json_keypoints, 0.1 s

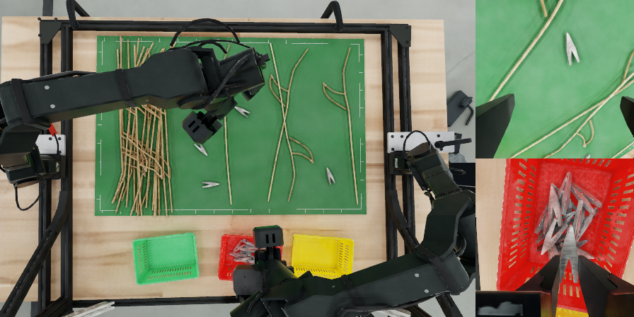R -232 -73 88, -8 14 -99, 100 5 -7, 13. L 122 -6 117, -1 -30 -95, 65 -73 22, 80. Camera 0 0 703, 2 -3 -100, -1 -100 3
{"right": {"points": [-222.7, -90.4, 206.3, -248.7, -74.0, 89.1, -215.9, -72.2, 86.7]}, "left": {"points": [123.9, 30.0, 231.7, 154.8, -42.2, 128.2, 89.9, 30.3, 106.3]}}

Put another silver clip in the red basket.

{"right": {"points": [-222.8, -90.5, 206.5, -242.4, -73.7, 88.9, -222.5, -72.6, 87.4]}, "left": {"points": [143.2, 12.5, 201.5, 171.5, -47.2, 89.6, 94.5, 15.7, 81.1]}}
